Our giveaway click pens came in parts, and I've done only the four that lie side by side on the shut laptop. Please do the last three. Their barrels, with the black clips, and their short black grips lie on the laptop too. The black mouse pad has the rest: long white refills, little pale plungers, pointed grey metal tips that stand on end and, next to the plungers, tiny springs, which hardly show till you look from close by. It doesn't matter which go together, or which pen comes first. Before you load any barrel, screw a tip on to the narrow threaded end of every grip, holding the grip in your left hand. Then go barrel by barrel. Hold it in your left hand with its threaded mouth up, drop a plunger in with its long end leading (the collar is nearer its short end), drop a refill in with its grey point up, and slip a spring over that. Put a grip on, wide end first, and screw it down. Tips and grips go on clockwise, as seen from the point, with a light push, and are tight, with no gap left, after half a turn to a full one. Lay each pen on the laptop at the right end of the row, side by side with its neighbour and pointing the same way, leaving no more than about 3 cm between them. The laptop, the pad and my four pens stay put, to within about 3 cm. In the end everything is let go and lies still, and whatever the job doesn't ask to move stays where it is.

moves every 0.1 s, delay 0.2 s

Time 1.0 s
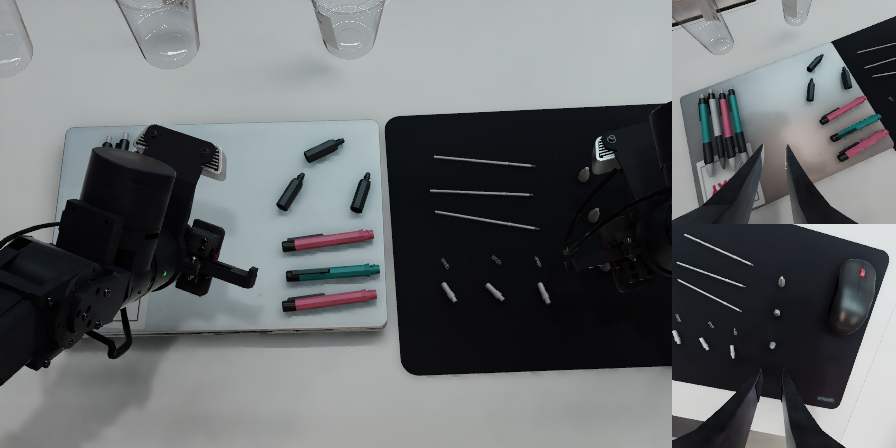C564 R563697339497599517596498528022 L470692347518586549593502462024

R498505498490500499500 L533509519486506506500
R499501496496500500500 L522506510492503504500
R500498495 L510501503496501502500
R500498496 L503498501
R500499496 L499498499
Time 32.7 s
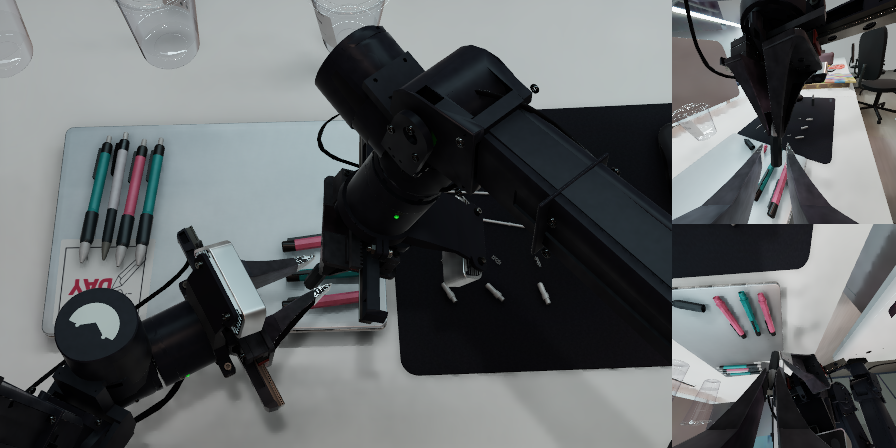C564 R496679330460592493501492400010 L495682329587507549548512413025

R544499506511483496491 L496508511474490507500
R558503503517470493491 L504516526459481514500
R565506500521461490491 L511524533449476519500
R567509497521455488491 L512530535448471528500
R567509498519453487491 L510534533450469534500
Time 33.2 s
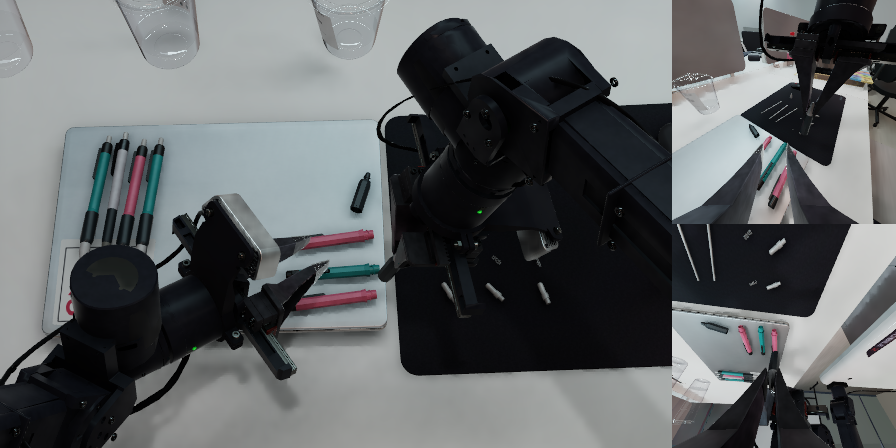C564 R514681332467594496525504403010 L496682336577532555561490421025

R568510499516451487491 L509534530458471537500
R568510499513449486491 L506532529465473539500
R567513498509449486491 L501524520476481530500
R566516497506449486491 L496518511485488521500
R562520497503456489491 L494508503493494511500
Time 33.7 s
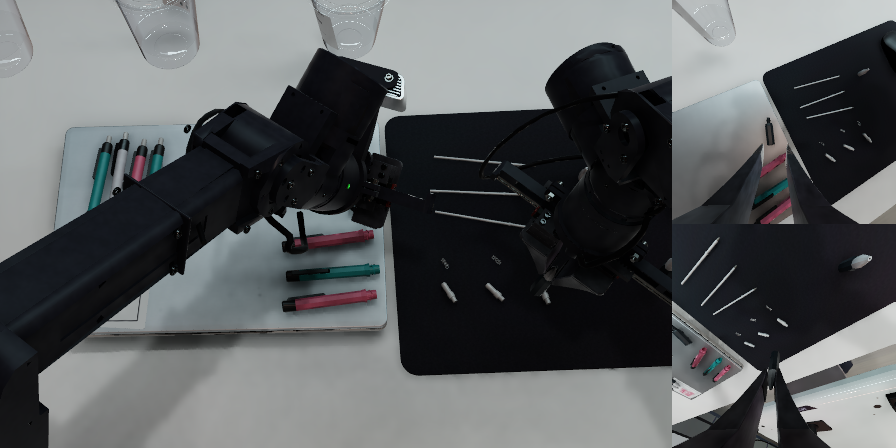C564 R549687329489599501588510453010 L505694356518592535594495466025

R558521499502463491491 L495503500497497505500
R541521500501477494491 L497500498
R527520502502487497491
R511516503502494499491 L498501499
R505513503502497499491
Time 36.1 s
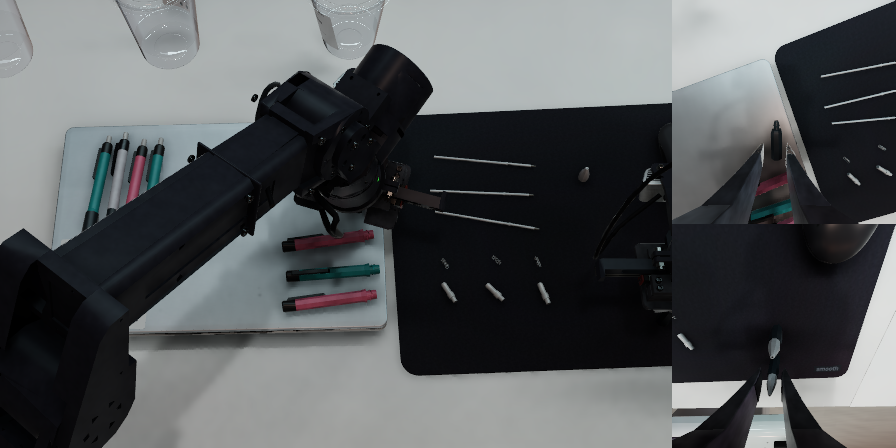C564 R573702327500600499600500500022 L503703356508595530596501471025

R496473512500497500500
R490482527500493500500
R485495538499490500500
R481507548499487500500 L500501500500500500476
R480513553499486500500 L500501500500500500476
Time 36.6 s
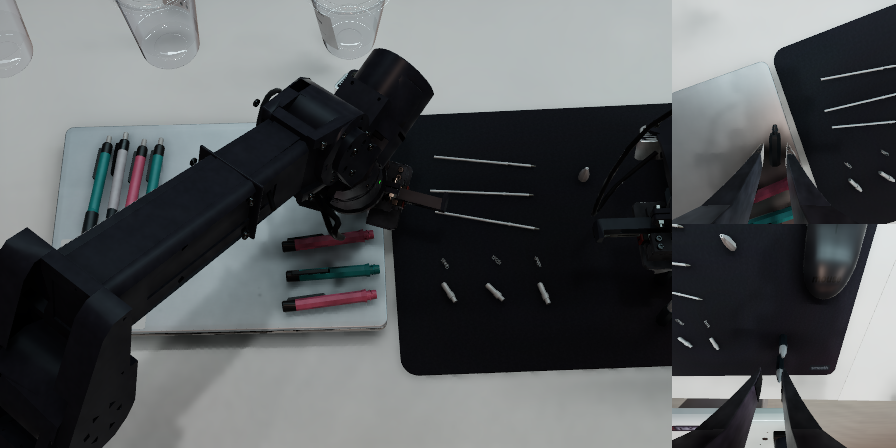C564 R571694335500600501600500506022 L503703357508595531596501472025

R481515552499486500500 L500501499499501499488
R482515549499488500500 L500501499499501500490
R487510535499492500500 L501501499499501500490
R490507523499495500500 L500500499499500500490
R496501509
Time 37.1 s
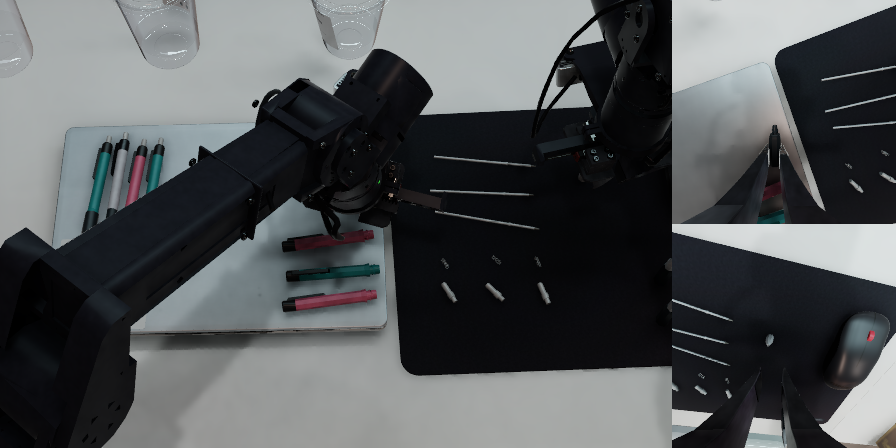C564 R561702362500600500596500527022 L503703357508595531596501472012

R499499502
R500498499
R499498500
hold
hold
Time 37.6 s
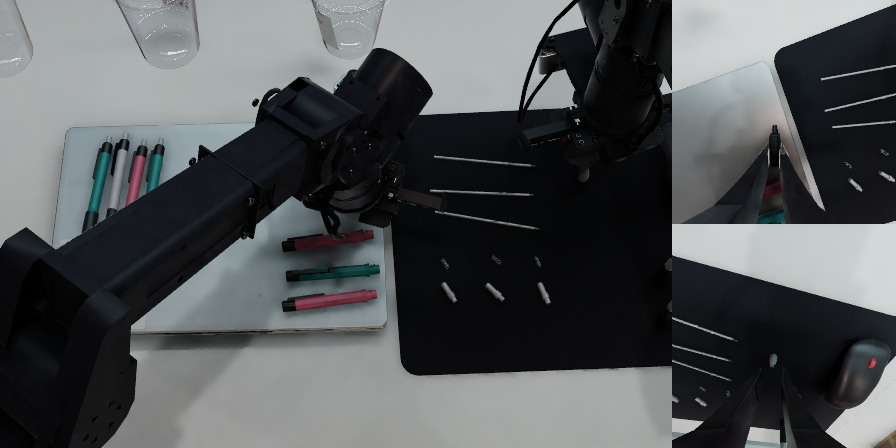C564 R560703364500600499596500529022 L503703357508595531596501472012

hold
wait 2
R500502501 L500494500
R500505501 L500487500
R500510502 L499476497504503495490
R500514502 L498468494507506489490
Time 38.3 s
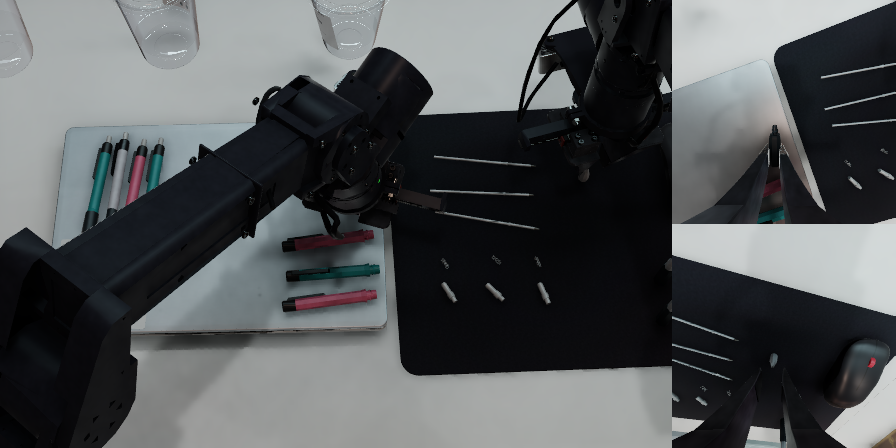C564 R560703364500600499596500529022 L503702356507595529596501472012

R500515502 L497467488516513478490
R500514502 L498470484525518469490
R500509502 L498474483534523465490
R500506502 L501473483541526464490
R500503501 L501470482547528469490
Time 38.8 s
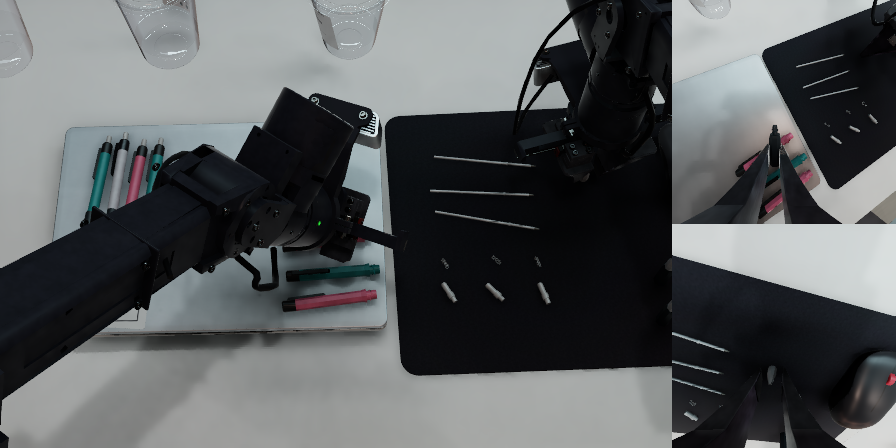C564 R559709364500600499596500529022 L499695345543579543585480451012

R500502500 L500467480551527472490
R500502500 L498464478550523478490
R500502500 L495465474547519482490
R500502500500500500478 L494470478535512488490
R500502500500500500478 L495475481523507493490
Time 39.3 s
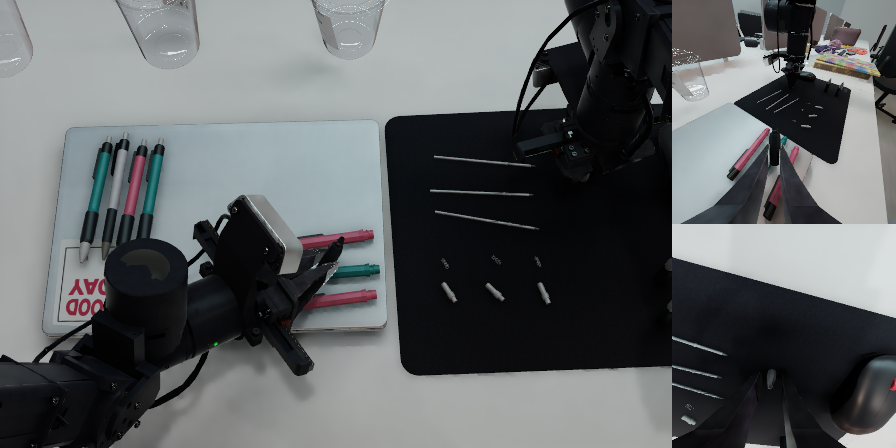C564 R559709365500600499596500529022 L497689334583522551553498415012

R501502500500500500490 L497482490513503496490
R501502500500500500492 L499490496507502498490
R501502500500500500492 L500492499504501499490
R501502500500500500492 L500495499503500499490
L500495500
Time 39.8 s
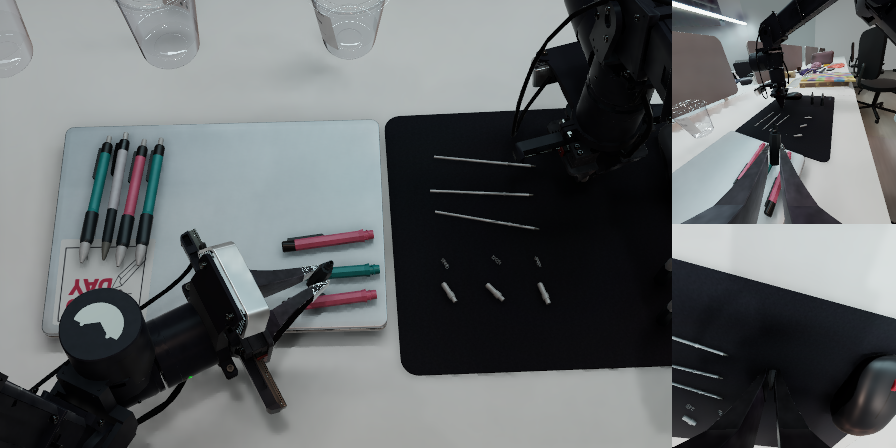C564 R559709365500600500596500529009 L496684330587509548548511413012

L499494500503500499490
L499496500
L500498500
L500498500
hold
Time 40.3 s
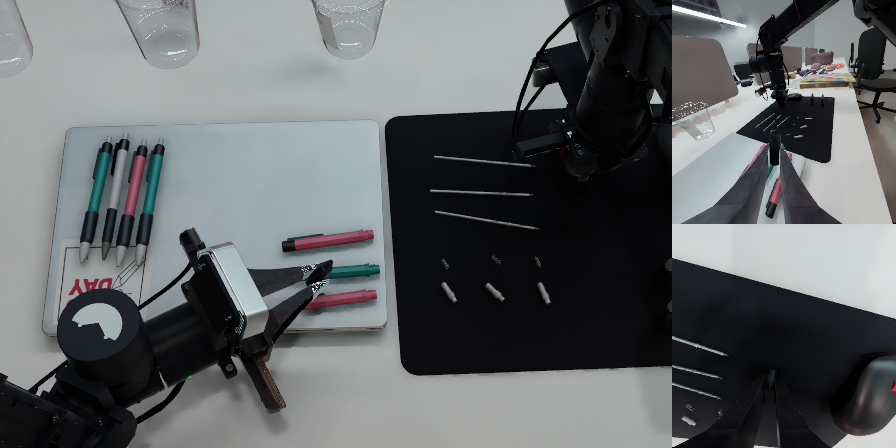C564 R559709365500600500596500529009 L496683330587507549548512413012

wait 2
R501495500
R501489500
R497478497500493500492
R493469495500487501492
R483467489502470503492
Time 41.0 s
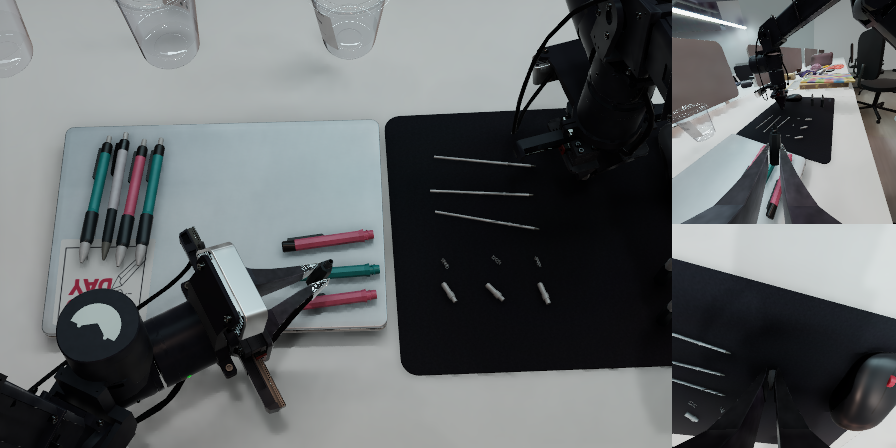C564 R559707365500600499595501531009 L496683330587507548547513413012

R475467485503457505492
R468472482504446506492
R466476480505442506492
R465477480506440507492
R465476482508439507492
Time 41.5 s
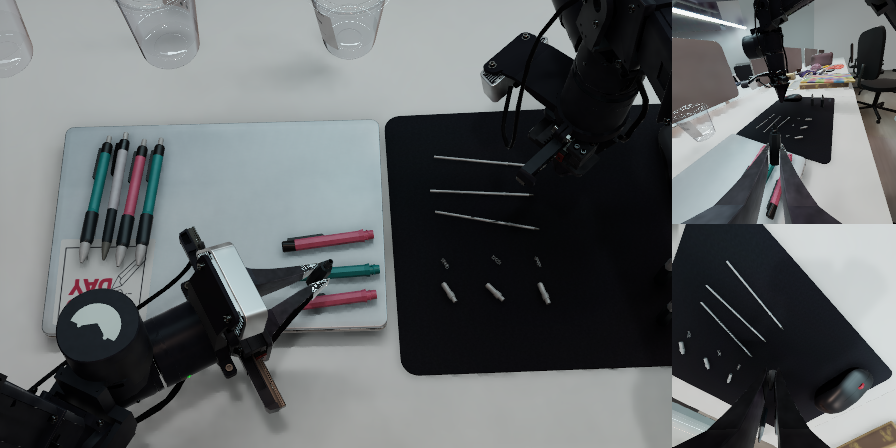C564 R549694357493600500556503583009 L496683330587507548547513413012

R465476482509439507492
R465476481509439507492
R465476480510440507492
R466476478511440507492
R466476478512440508492
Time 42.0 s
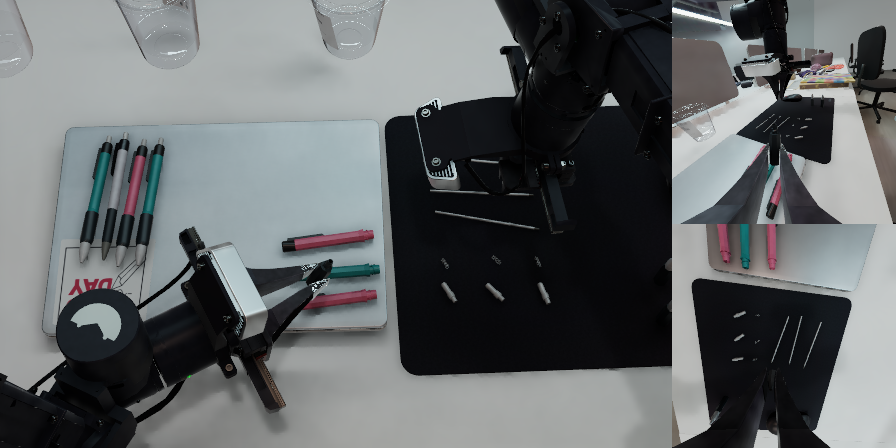C564 R535685348482598501466493594009 L496683330587507548547513413012

R466477478513440508492
R466477478514440508492
R465475478515441509492
R464477478516441509492
R464479477516442509492
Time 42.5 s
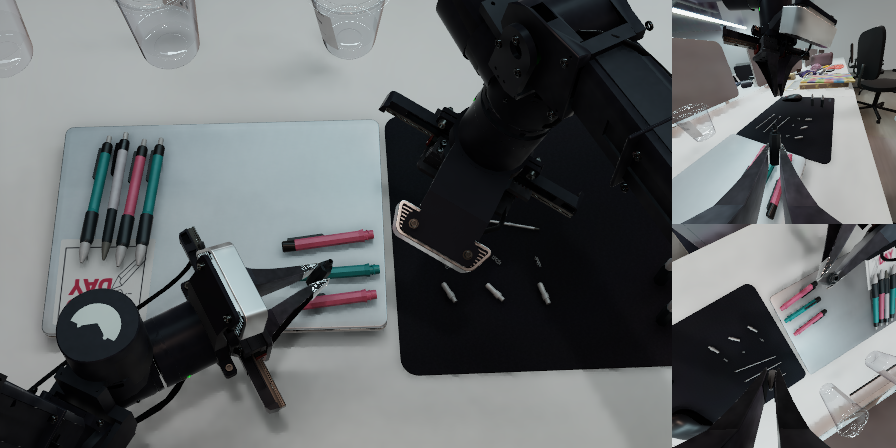C564 R520676340471596498407472525009 L496683330587507548547513413012

R463487476514450509492
R462496476512458508492
R469503482508473505492
R477504488505485504492
R489502495502494502492
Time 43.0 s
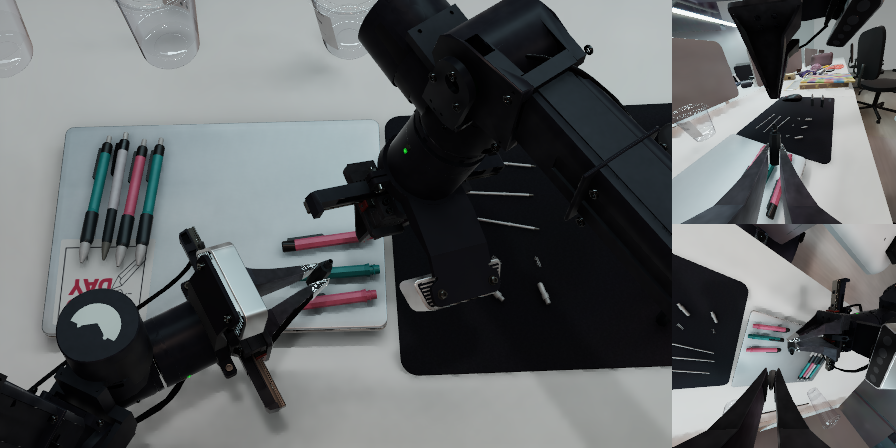C564 R503672331463593493420464452009 L496683330587507548547513413012

R495499498
R499498499
R499498499
R499498499
R499498499
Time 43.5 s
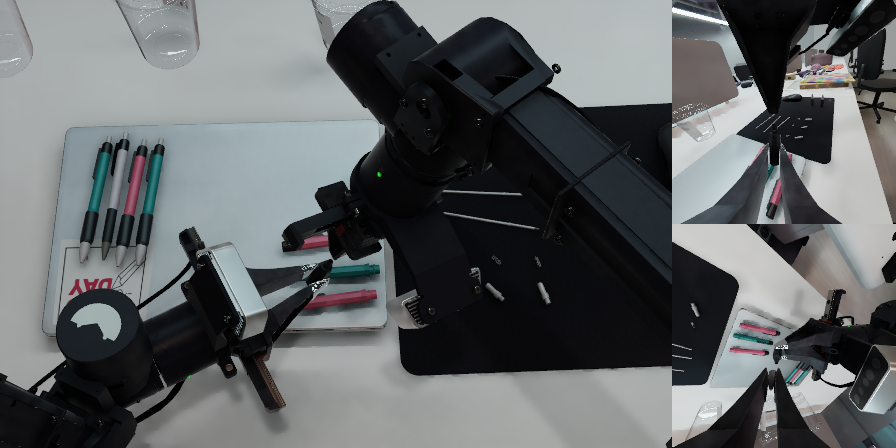C564 R500674330462592493423464448009 L496683330587507548547513413012

R499498499
R500498499
hold
hold
hold
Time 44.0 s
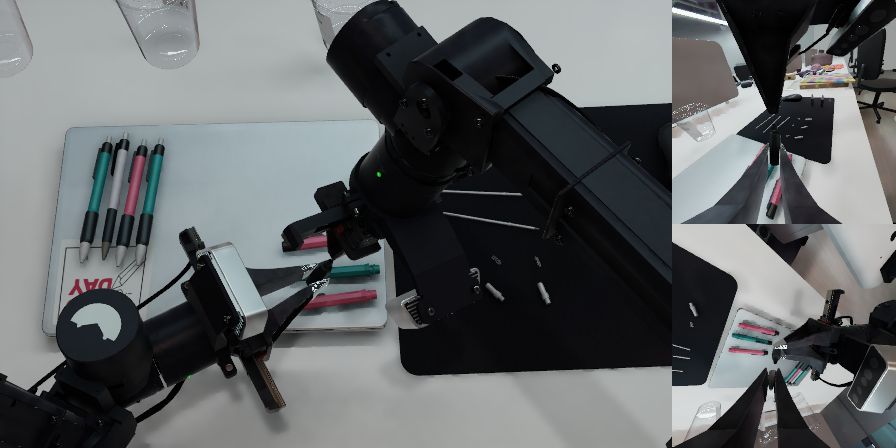C564 R500674330462592492423464448009 L496683330587507548547513413012

R499501500
R498503499
R497506499
R496509499
R496508499
R496507500
R497505500
R498503501
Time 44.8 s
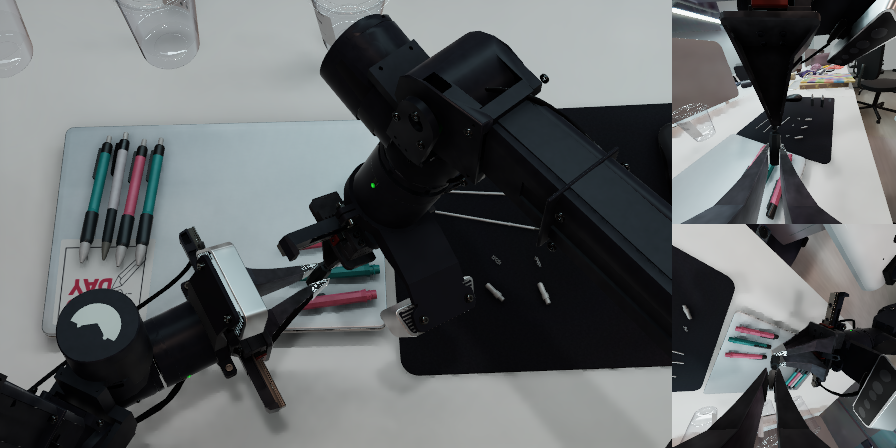C564 R499677329462592492423463447009 L496683330587507548547513413012

hold
hold
hold
hold
hold
hold
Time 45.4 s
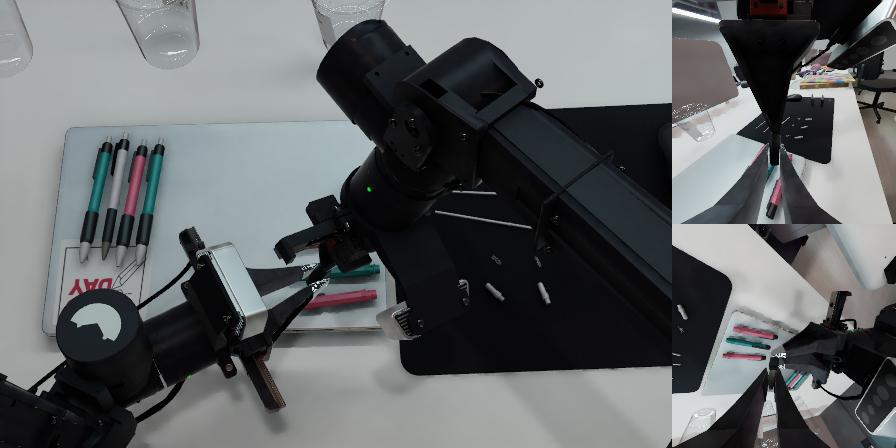C564 R498678329462592492423463447009 L496683330587507549547513413012

R500501500491521499492
R500502500481543497492
R499503500476555496492
R499502500474558496492
R500502500474559496492
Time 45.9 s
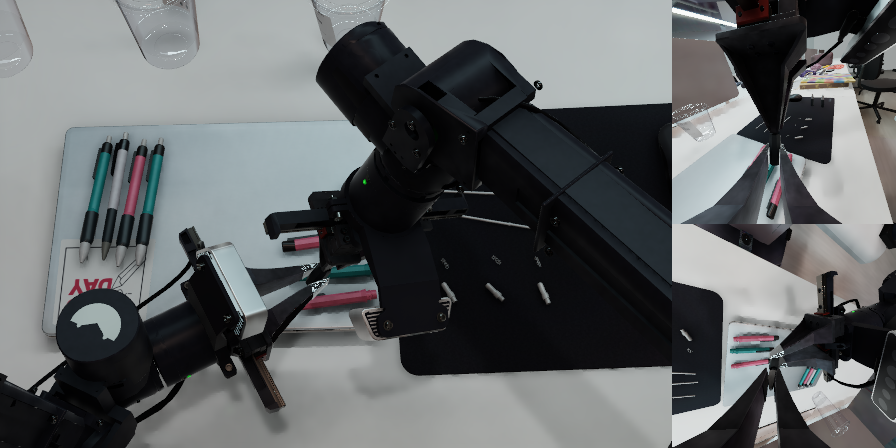C564 R498678329461592492410460480009 L496683330587507549548513413012

R500504500473559495492
R499505500473560495492
R499506499473560495492
R498507499473559495492
R498507499473559495492
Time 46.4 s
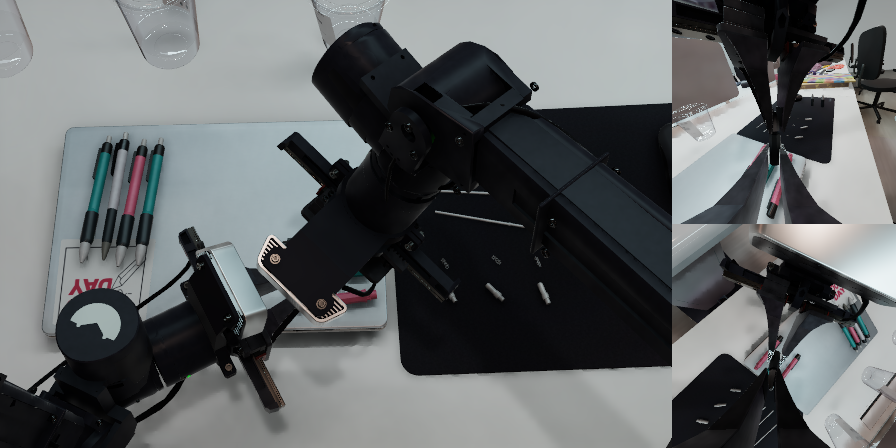C564 R498678327460591492441481578009 L496683330587507549548513413012

R498507499473559496492
R498507499473559496492 L500497500
R498507499472559496492 L500497500
R499506498472559495492 L500497501
R499506497472559496492 L500497501
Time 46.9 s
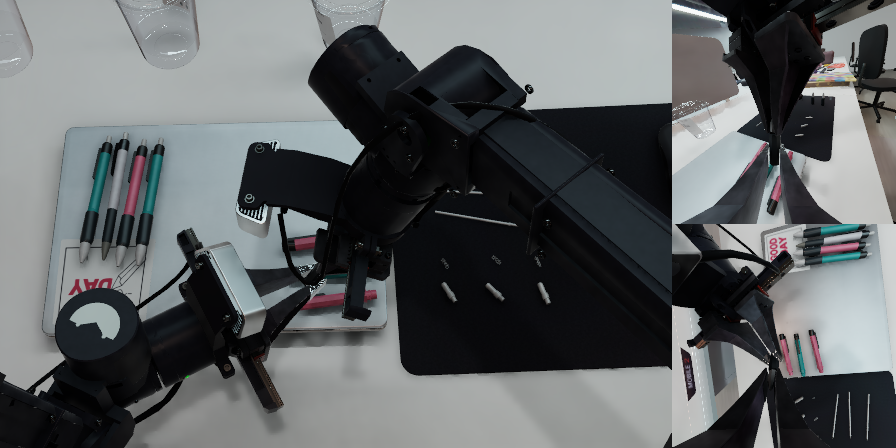C564 R496678327460591494528519594009 L495684330587508549548512413012

R499506497472559496492 L500497500
R499505497471559496492 L501497500
R500504497471559496492 L501496501
R500504497471558496492 L500497501
R500505497471558496492 L500498500
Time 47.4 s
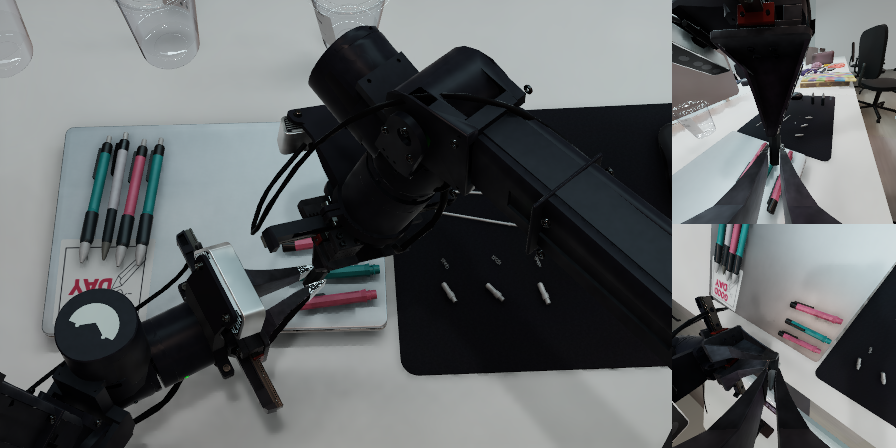C564 R494678328460591495589540522009 L495683330587508549548512413012

R499505497471559496492
R499505497472559496492
R499504497472559496492
R499504497472559496492
R500504497472558496492
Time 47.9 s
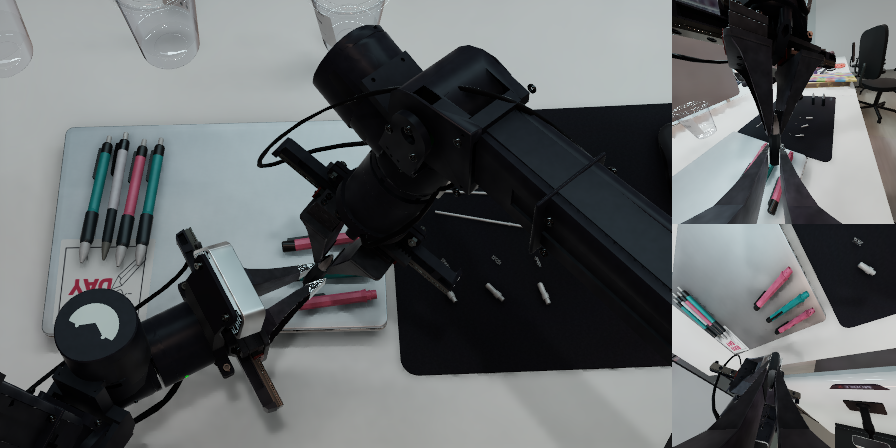C564 R495679330460591495566525429009 L495683330587508549548512413012

R500504498472558496492
R499504498472559496492
R500504498472559495492
R500504498472559495492
R500500500500500500491
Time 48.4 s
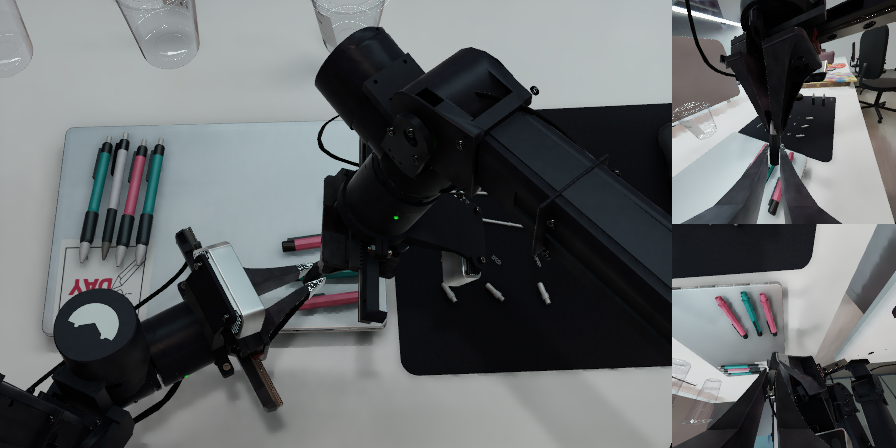C564 R496679330460592494492490401010 L495683330587507549548513413012

R500500500500500500492
hold
R500502500496507499492
R500502499
R500502499
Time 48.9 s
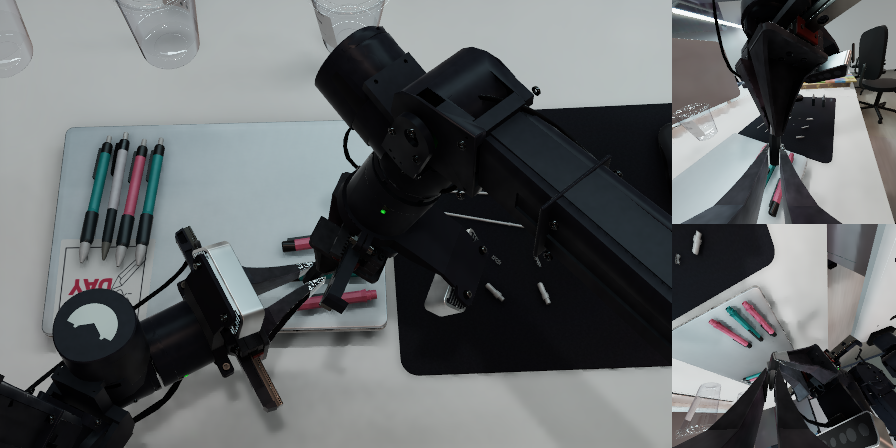C564 R496679330460592494466479408009 L495682330587507549548513413012

R500503500
R500503499
R500502499 L500502500499500500515
R500502500 L500502500499500500515
R500502499 L500502500499500500511
L499507499497499501500
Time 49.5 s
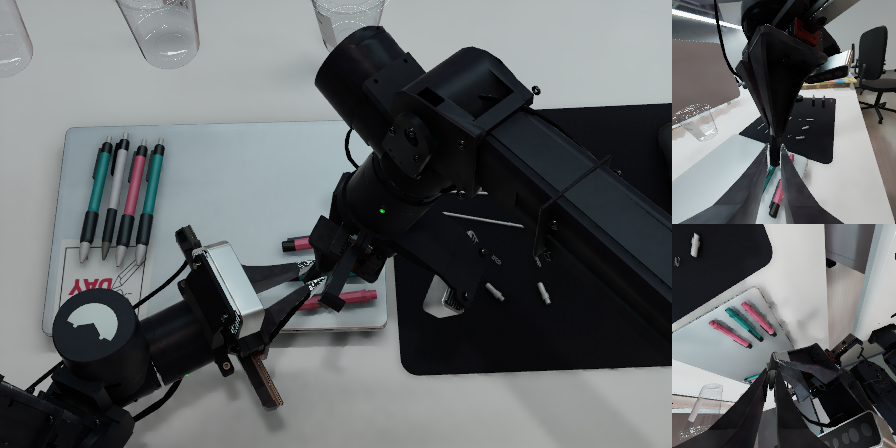C564 R496679330461592493465478409009 L495681330587504549548515414024

L499507499497499501500
L499506500497499501500
L499505501
L499503501
hold
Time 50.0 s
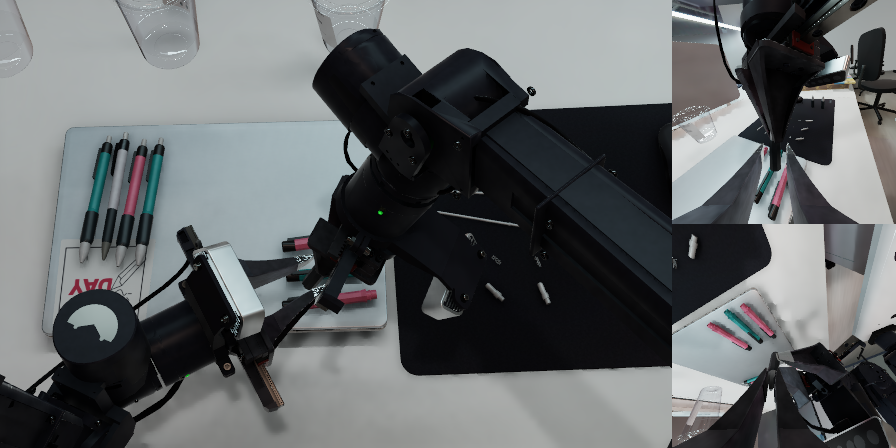C564 R496680330461592493465478409009 L495682330587506549548513413025

R506499503 L496501499499500501500
R512498505501499500492 L492501496499500502500
R527500506506489498492 L493502495493499511500
R539501506511479496492 L495505496488498520500
R550506503518464493492 L502514501480499535496
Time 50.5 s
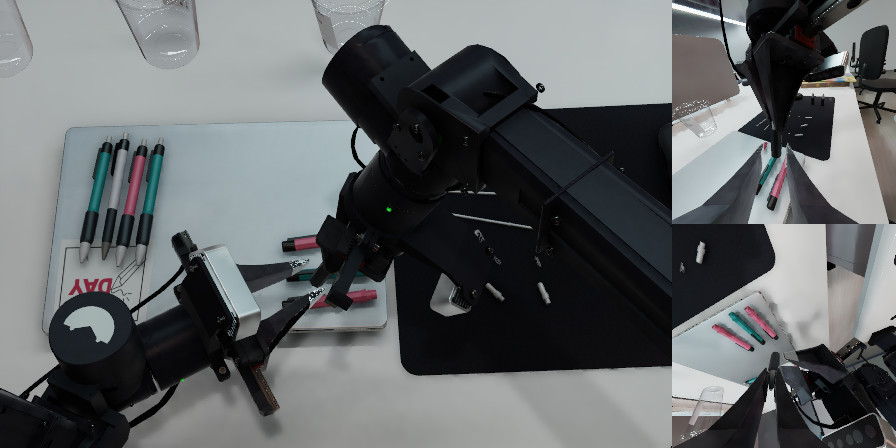C564 R499679331461592493467479408009 L494682329586510550548511413025

R556510500523452490492 L507524502473500546500
R558511497523444488492 L504529498472505553500
R558511498522441487492 L498533495472510556500
R558513498518439487492 L490532493475515553500
R558513498515438486492 L485528491478518549500
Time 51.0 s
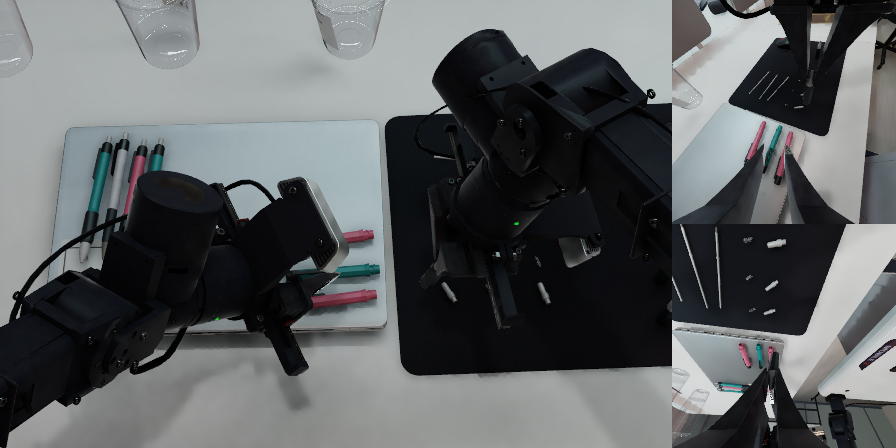C564 R525683330477597499536507407009 L498687333557576532539509408022

R558516498511437486492 L483521490484515535500
R557518498508437486492 L485514490488512523500
R553523498505446489492 L491504494494507511500
R550525499503455491492 L496500496498503504500
R536524501502471494492 L498498497
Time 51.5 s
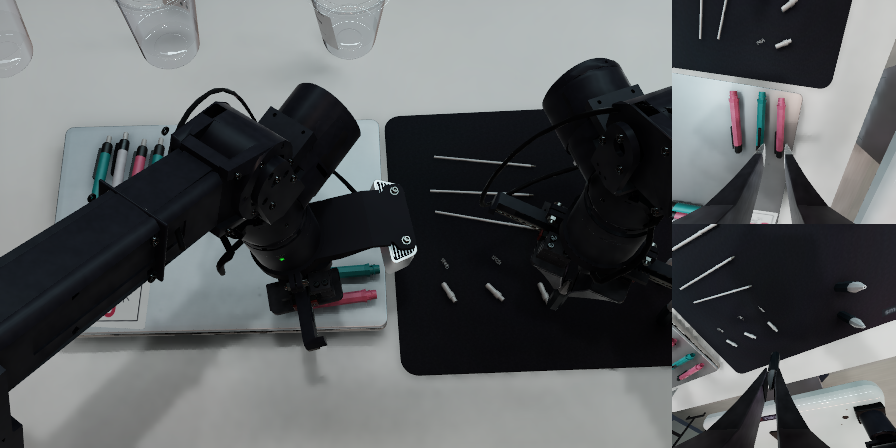C564 R551691326495600499596505474009 L493695332516599503517500402022

R524522502502483496492 L499498498
R510517503502492498492 L499498498
R505513504502497499492 L499498498
R502508504 L499498498
R502506502 L500498499
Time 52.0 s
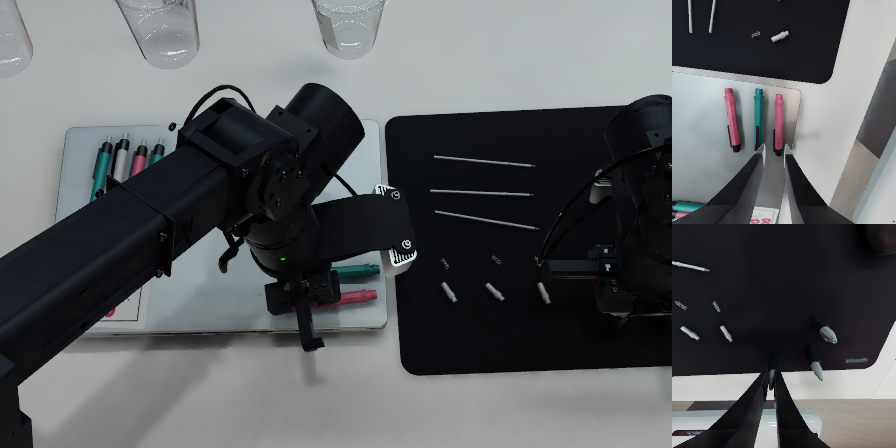C564 R561700325499600499600501500009 L493695331515599503517500401022

R502504502
R502504502
R501504502
R501504502
R502504502
R502504502
R501504502
R501504502
R501504502
R502504502
R502504502500500499515 L504502500
R501504502500500499515 L509503500499501500500
R501504502500500499512 L516508501
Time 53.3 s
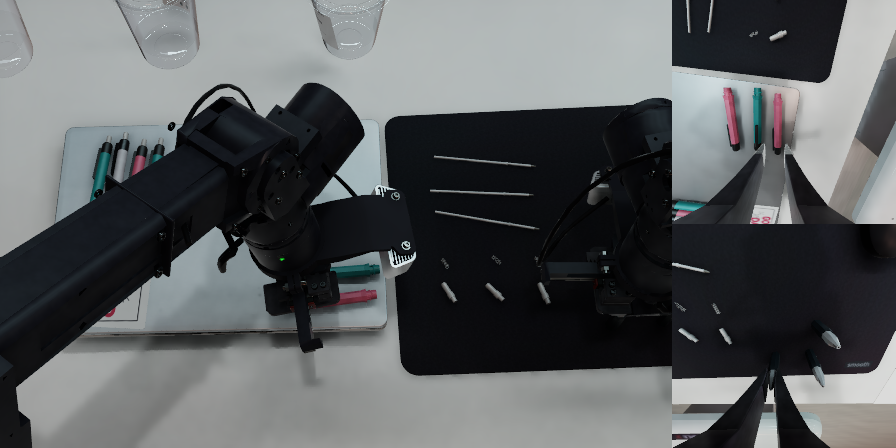C564 R561701326499600500600501501011 L493695331515599503516500401022

R502503500 L520515501498501501500
R501494500 L517517501
R501488500 L512516501
R500480501500495500500 L506513502
R499474501500490500500 L503512502
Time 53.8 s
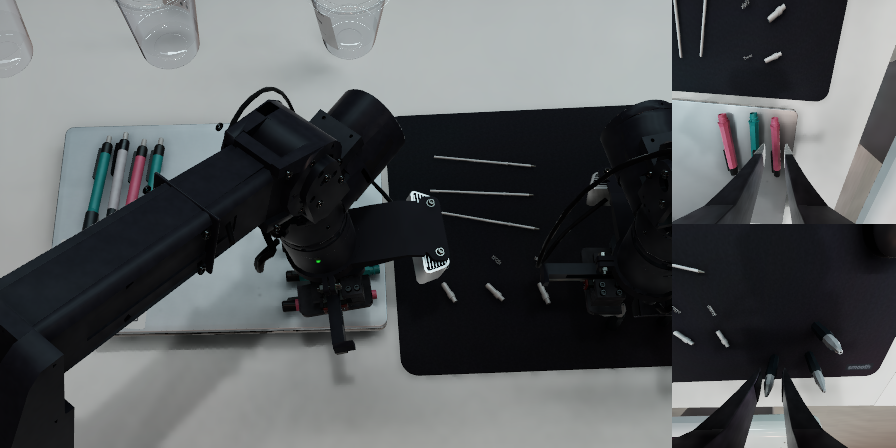C564 R561701326500600500600500501023 L500699331515599501513499401022

R496478501500475499494 L501509501
R493485501500462499494 L500509500
R491492502500449499500 L500507500
R490496503500443500500 L499506500
R490499504499440499500 L499505499
